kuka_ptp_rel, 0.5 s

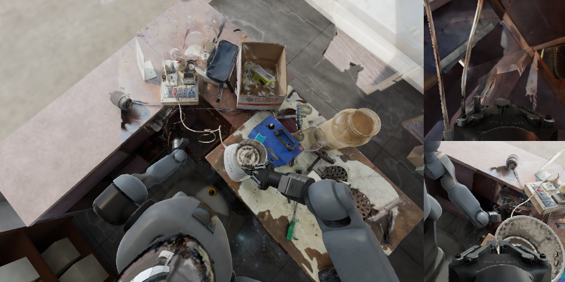R joints -124 -30 104 122 58 -22 -55, 305 -13 298, -12 64 -76, 93 34 15, 7. L joints 70 -75 -18 -58 -3 -5 -51, 368 497 -221, 63 72 -28, 45 -64 -62, 0. Camera 196 46 1000, 16 13 -98, 63 -78 0

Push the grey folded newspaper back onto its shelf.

R: PTP_REL {A1 -1.46, A2 0.30, A3 -1.04, A4 0.47, A5 -1.32, A6 1.21, A7 1.37}
R: GRIP(29.7)
L: PTP_REL {A1 11.82, A2 1.42, A3 3.15, A4 -21.48, A5 -7.55, A6 1.46, A7 2.08}
